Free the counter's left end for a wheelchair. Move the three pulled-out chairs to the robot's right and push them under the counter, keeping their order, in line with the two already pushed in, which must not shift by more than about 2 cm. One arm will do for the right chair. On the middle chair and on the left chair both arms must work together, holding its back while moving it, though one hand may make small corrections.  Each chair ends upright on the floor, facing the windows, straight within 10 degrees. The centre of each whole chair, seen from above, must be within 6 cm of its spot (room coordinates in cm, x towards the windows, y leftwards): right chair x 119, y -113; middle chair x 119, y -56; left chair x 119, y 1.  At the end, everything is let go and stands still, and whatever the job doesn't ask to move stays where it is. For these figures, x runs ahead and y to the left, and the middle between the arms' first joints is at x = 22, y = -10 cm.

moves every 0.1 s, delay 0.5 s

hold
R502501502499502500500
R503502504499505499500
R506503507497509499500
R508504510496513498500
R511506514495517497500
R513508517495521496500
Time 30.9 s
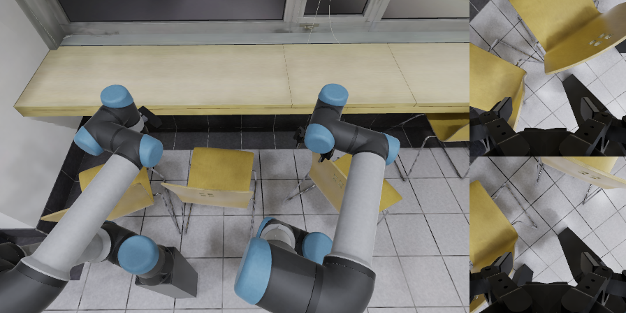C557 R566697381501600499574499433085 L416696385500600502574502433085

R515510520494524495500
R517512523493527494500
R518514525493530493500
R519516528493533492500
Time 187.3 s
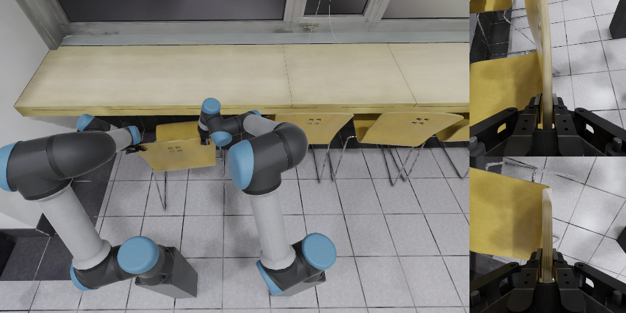C557 R456758444475596510527517405010 L386759437558581511494517402012

R503501504 L503500503500501500490
R502501503 L502500503
R502501503 L502500503
R502501503 L502500502
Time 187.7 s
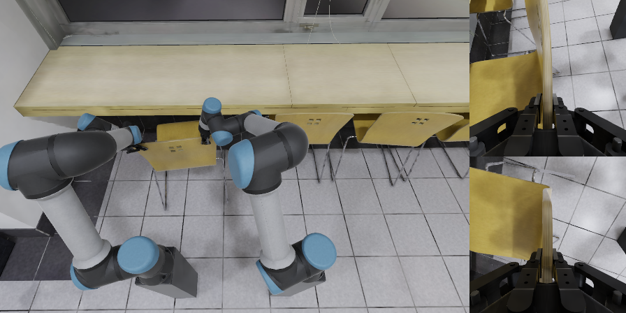C557 R457758445475596510527517405010 L387759437558581511494517402012

R503501503 L502500502
R503501503 L502500502
R503501503 L503500502
R502501503 L502500502
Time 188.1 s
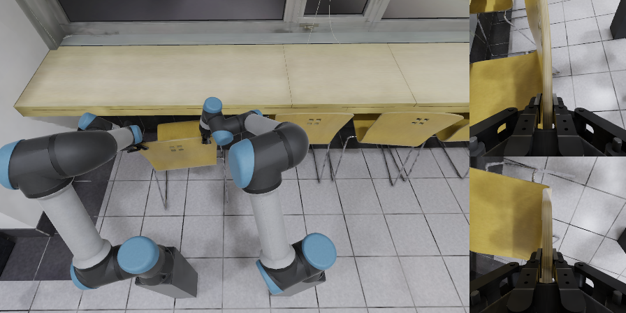C557 R457758445475596510526517405010 L387759438558581511494518402012

R502501503 L502500502
R501500502
hold
hold
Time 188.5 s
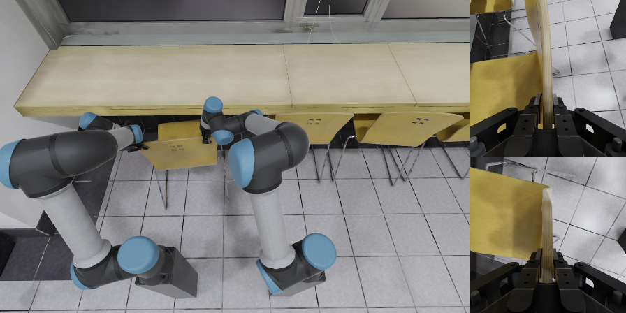C557 R458758446475596510526517405010 L388759439558581511493518402012

hold
hold
R501501501 L501500500
R502501502 L502500501
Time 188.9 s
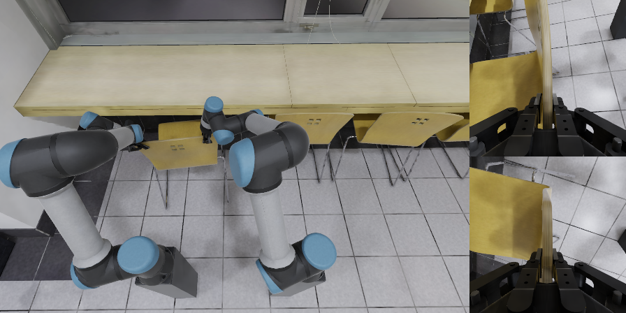C557 R459758446475596510526517405010 L388759440558581511493518402012

R504501504 L503500503
R505501505 L504500505
R506501506500501500490 L505500506
R506501506 L506500507
R507501506 L506500508500501500490
R507500506 L507500509
R508500507 L507500509
R508500507 L507500509
R508500507 L507500509
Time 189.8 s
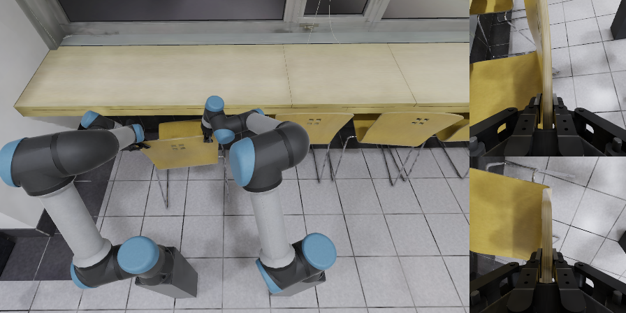C557 R460758448475596511526517405010 L389759441558581510494517402012

R507500507500501500490 L507500509
R507500506 L507500509
R507500506 L507500509500501500490
R507500506 L507499509
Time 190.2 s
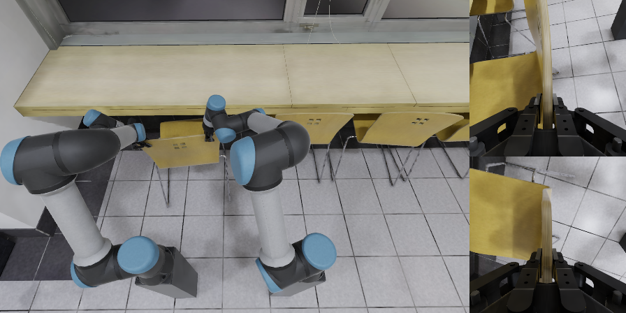C557 R461759449475596511525517405010 L391759443558581510493517402012

R507500506 L507499509
R507500506 L507499508
R507500507500501500490 L507499508
R507500507 L507500508
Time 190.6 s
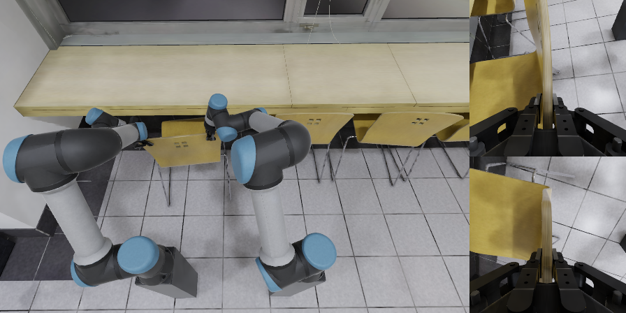C557 R463759451476596511525517405010 L393759445559580510493517402012

R507500507 L507500509500501500490
R508501506 L507500509
R508500506 L507500509
R508500506 L507499509
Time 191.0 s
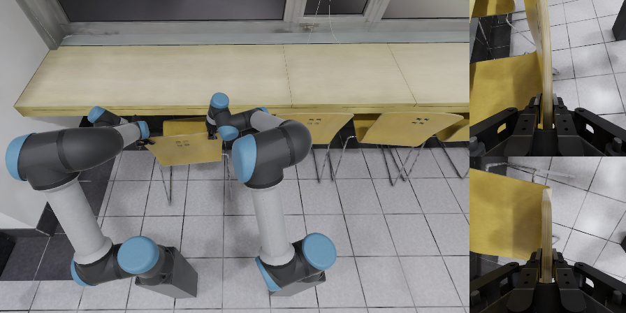C557 R465758453476596511525517405010 L395759447559580509492517402012

R507500507499501500490 L507499509
R507500507 L507499509
R507500507 L506499509500501500490
R507500506 L506500509
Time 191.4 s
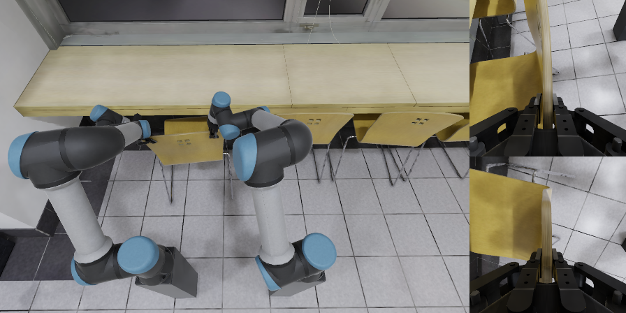C557 R467759454476596512524517404010 L397759449559580509491517402012

R507501506 L507500509
R508501506 L507500509
R508501506 L507500509
R508500506500501500490 L507499509
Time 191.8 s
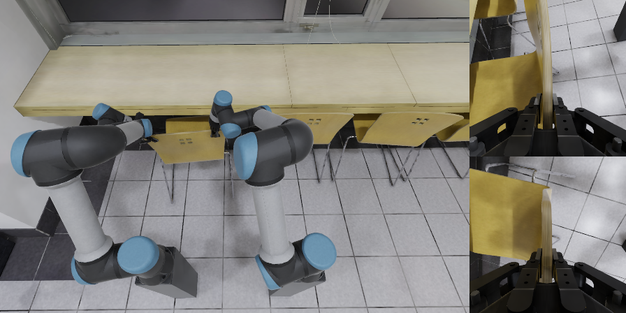C557 R469758456476596511523517404010 L398759451559580509491517402012

R507500507 L507499509
R507500507 L507499509500501500490
R507500507 L506499509
R507501506 L507500509
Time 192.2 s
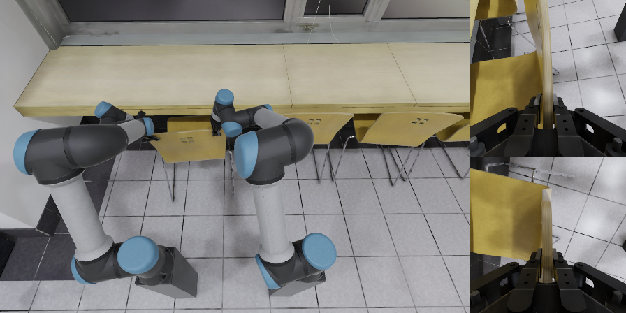C557 R470758458476596511523517404010 L400759453559580508490517402012

R507501506 L507500509
R507501506 L507500509
R507500506500501500490 L507500509
R507500506 L507499509500501500490
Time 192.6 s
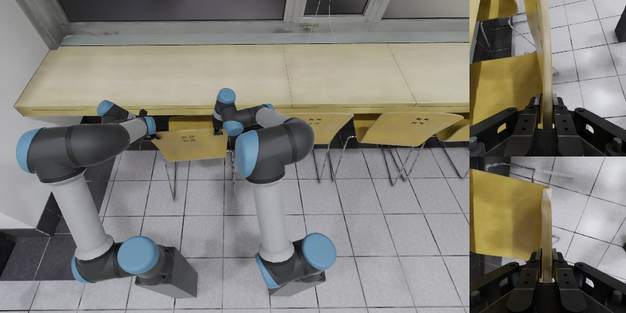C557 R472758459476596511522517404010 L402759455559580508490517402012

R507500506 L507499508
R506500505 L505499507
R505500504 L505500506
R505500504 L504500506
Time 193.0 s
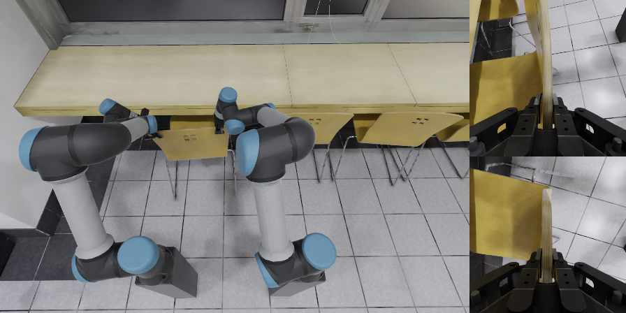C557 R474758461476596512522517404010 L404759457559580508490517402012

R505500504 L504500505
R504500504 L504500505
R504500504 L504500505
R504500503 L504500505
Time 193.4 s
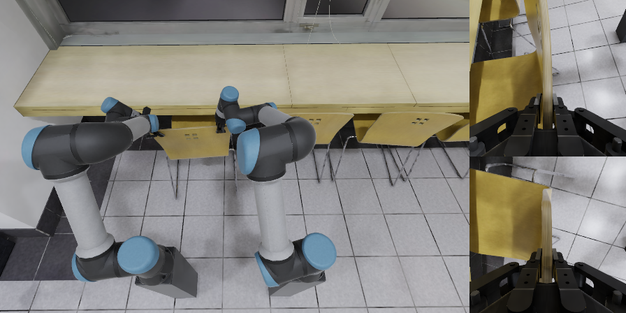C557 R476758462476596512521517404010 L405759458559580508489517402012

R504500503 L503500505
R503501503 L503500504500501500490
R503500502500501500490 L502500504
R503500502 L502500504
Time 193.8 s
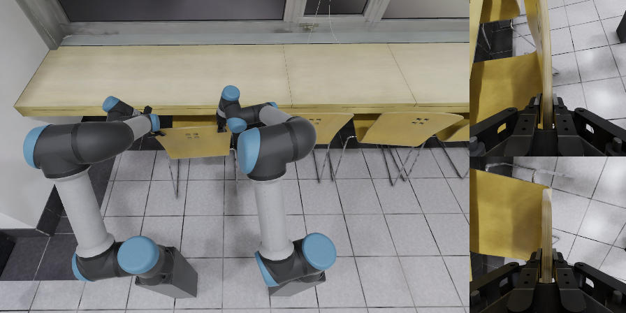C557 R477758463476596512521517404010 L406759460559580507489517402012

R503500502 L502500503
R503500502 L502500503
R502500502 L502499503
R502500502 L502499503
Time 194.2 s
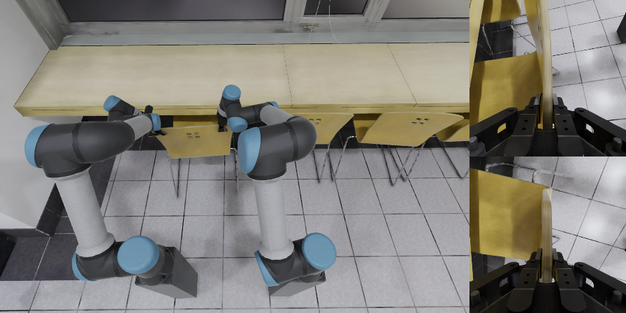C557 R478758464476596512521517404010 L407759461559580507489517402012

R502500502 L502499503
R503500502 L502500503
R503500502 L502500503
R503501502 L502500503
